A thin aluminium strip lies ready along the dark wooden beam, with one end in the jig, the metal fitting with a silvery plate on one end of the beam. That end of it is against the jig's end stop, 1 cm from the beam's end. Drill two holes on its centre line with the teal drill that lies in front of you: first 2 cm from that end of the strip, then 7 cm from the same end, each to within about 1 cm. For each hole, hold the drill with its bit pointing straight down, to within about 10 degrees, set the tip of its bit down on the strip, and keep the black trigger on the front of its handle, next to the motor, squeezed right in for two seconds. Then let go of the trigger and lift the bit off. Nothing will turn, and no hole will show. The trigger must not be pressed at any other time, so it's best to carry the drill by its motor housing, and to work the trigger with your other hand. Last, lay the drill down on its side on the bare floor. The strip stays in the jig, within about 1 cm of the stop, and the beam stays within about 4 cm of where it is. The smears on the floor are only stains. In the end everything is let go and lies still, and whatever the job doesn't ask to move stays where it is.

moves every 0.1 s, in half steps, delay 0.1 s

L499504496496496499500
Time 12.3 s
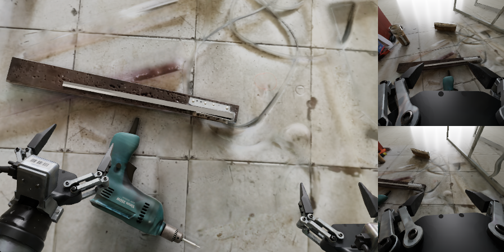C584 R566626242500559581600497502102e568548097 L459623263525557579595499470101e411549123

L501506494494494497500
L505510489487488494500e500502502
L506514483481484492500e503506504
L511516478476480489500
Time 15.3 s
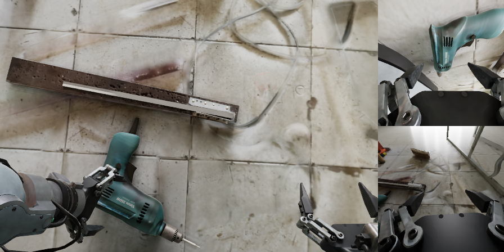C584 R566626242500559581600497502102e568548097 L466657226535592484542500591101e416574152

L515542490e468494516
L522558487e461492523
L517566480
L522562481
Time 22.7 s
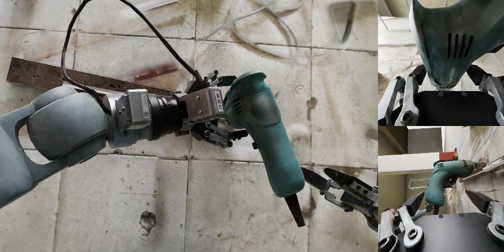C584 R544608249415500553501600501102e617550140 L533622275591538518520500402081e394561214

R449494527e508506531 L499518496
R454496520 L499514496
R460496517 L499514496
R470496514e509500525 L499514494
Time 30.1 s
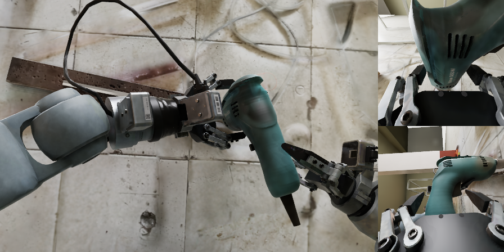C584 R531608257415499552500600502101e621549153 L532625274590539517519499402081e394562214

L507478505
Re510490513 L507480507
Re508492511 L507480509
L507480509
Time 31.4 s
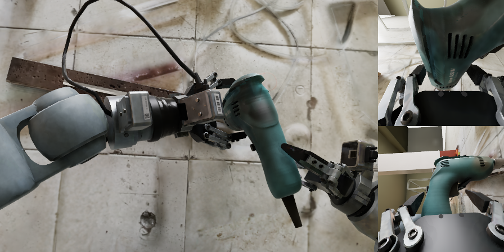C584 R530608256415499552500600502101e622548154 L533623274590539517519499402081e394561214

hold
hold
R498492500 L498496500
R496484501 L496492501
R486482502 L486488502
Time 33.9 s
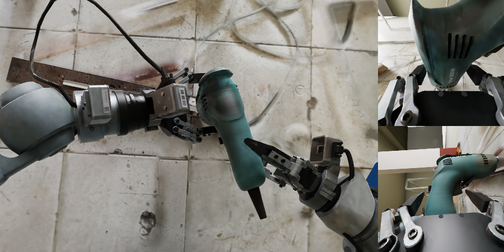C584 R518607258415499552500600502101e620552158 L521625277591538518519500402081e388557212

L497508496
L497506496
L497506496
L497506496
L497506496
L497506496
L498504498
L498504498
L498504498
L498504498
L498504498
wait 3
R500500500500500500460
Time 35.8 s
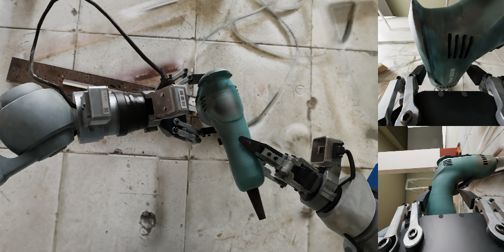C584 R518607258415499552500600502074e620551158 L521625276591538518519500402081e388557212

R498500500500500500460
R498500500500500500460
hold
hold
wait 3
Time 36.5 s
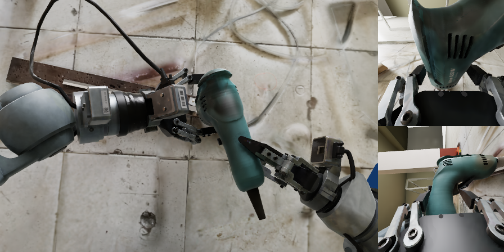C584 R518607258415499552500600502074e620551158 L521625276591538518519500402081e388557212

hold
hold
hold
hold
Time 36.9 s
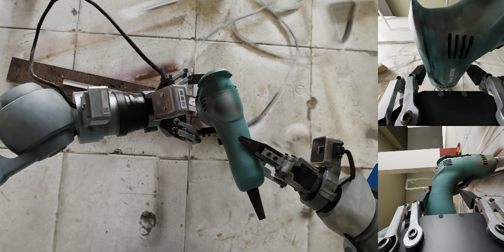C584 R518607258415499552500600502074e620551158 L521625276591538518519500402081e388557212

hold
hold
hold
hold
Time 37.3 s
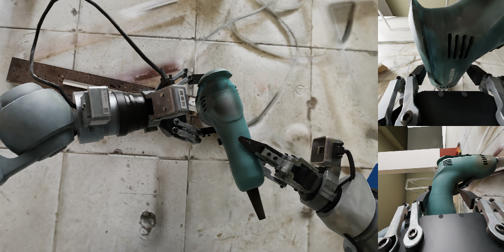C584 R518607258415499552500600502074e620551158 L521625276591538518519500402081e388557212

hold
hold
hold
hold
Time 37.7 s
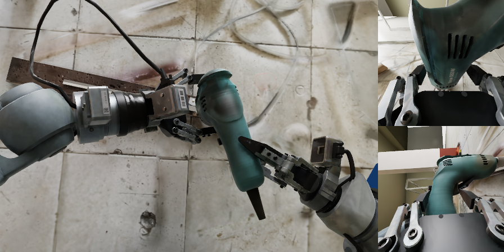C584 R518607258415499552500600502074e620551158 L521625276591538518519500402081e388557212

hold
hold
hold
hold
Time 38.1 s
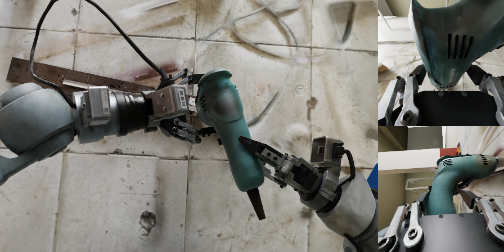C584 R518607258415499552500600502074e620551158 L521625276591538518519500402081e388557212

hold
hold
hold
R498498500500500500528
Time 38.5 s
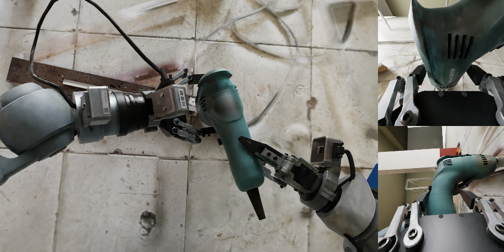C584 R518607258415499552500600502074e620551158 L521625276591538518519500402081e388557212

R498498500500500500528
R498498500500500500525
R500496500500500502510
hold
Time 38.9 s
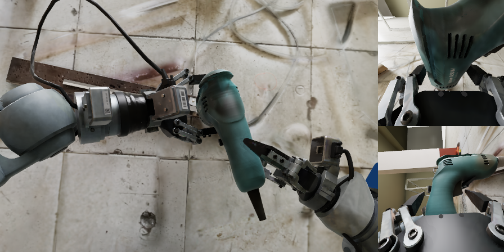C584 R518608258415499552500600502101e620552158 L521625276591538518519500402081e388557212

hold
hold
hold
R511502494
R519500489 L500498500
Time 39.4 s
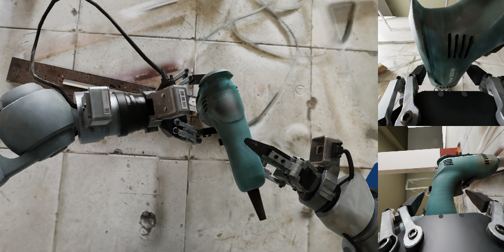C584 R518607258415499552500600502101e620551157 L521625276591538518519500402081e388557212

R537504477
R550502469 L500498500
R569506458 L500494500
R580504451 L500492500
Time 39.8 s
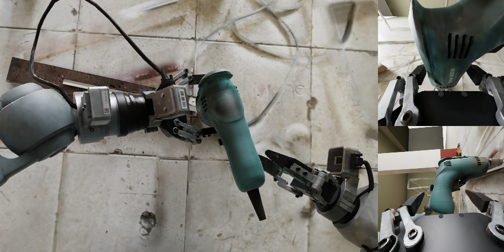C584 R526607253415498552499600502101e624546155 L521625276591538518519500402081e388557212

R591508443 L500486502
R593508441 L503480504
R591510441 L503470504
R587508444 L505462505500498498490
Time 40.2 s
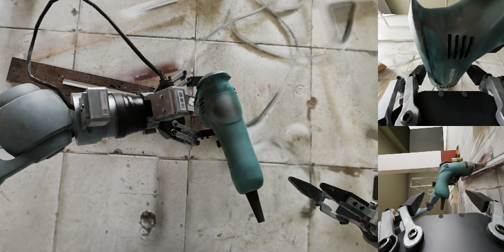C584 R544606242415498552499600502101e629536152 L520625275590540517519499402081e387556211

R574508452 L504454503494492497490
R561510460 L504446503491486495490
R541508472 L502444498485478496490
R528506480 L499444494477472497490
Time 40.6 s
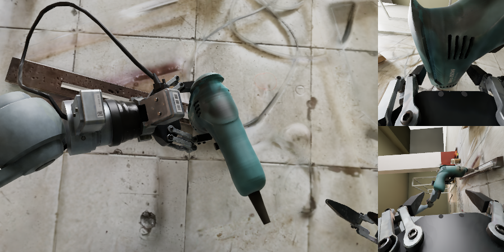C584 R558607234415498553499600502101e632529150 L517624273587545520528490404081e383553209

R513502488 L496448486471468496490
R505504493 L494450485469462496490
R499504496 L492452483467460498490
R499502496 L494452483466462499490
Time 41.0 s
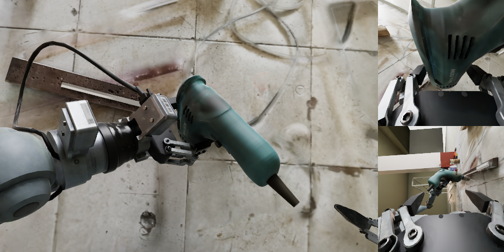C584 R561607233415499553500600502101e632527150 L511623268578555529552468421081e379550202

R497502496 L494450485467462498490e498508456
R497502496 L490454487467460498490e502512455
L488466483467458496490
L485476482467460498490
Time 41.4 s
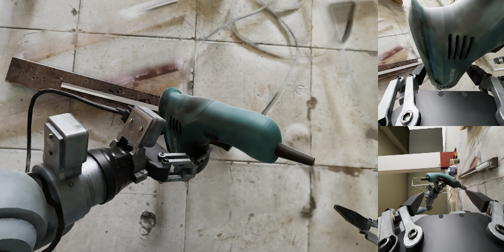C584 R561607232415499552500600502101e632527150 L506622261566568532573452452081e378551193

L479494479466460501490
L477504479466460501490
L473518475466458501490
L468526472466458501490
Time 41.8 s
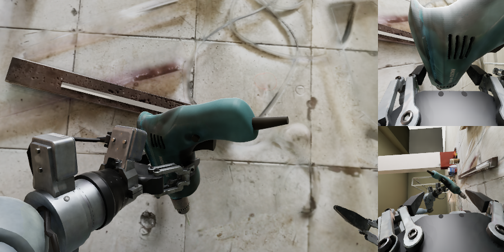C584 R561607232415499552500600501101e632527150 L498628251554579528584446491081e380554185

L466532470466458503490
L464536471466458503490
L462540473464458503490
L458544473464458505490
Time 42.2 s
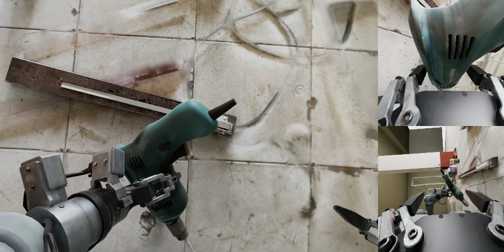C584 R561607232415499552500600501101e632527150 L490638240544588517583453531081e382556178

L458546473464456505490
L460546471462456505490
L460550473464460505490
L461554479466460504490
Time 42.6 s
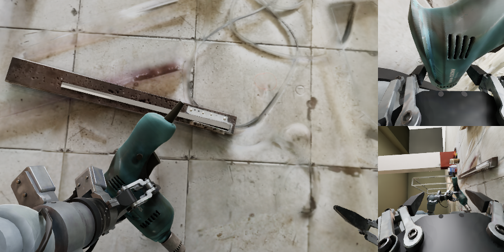C584 R561607232415499552500600502101e632528150 L481649229537593502570471565081e386559172

L466560484468462504490e533526475
L470564486468466504490e540530481
L479562495476472503490
L482560504482476504490
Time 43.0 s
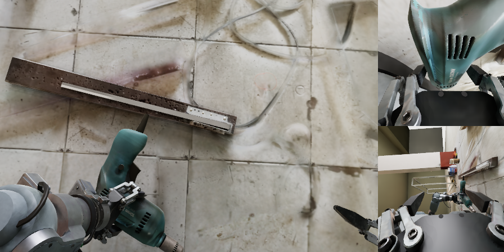C584 R561607232415499552500600502101e632528150 L475663221535593487552492585081e391564167

L490550513488484504490
L496542515492488501490
L500530516498494500490
L504520516
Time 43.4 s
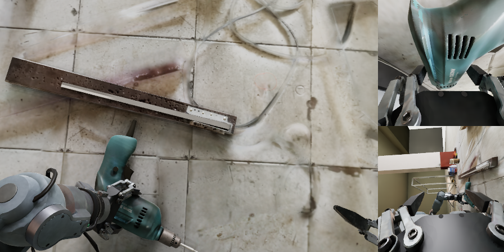C584 R561607232415499552500600502101e632528150 L472674220534592482543501590081e396567168

L504508518
L505502520
L504500518
L504498518
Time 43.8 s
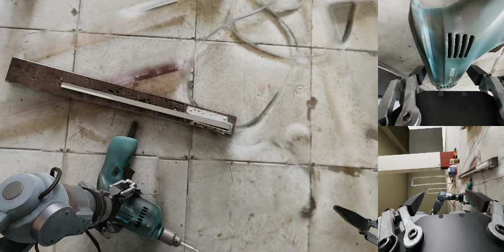C584 R561607232415499552500600502101e632528150 L473676220535592482543502590081e397568168

L502498518
L502498518
L502498518
L502498516
L502498516
L502498518
L502498518
L502498516
L502498516
L502498518
L502498518
L502498516502498500522
L502498516502498500522
L502498516502498500519
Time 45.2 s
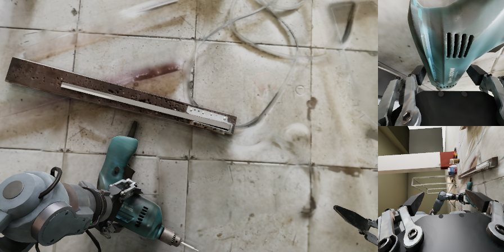C584 R561607232415499552500600502101e632528150 L473676220535592482543501590088e397568168

L497500508500498500507
L497500504
hold
hold
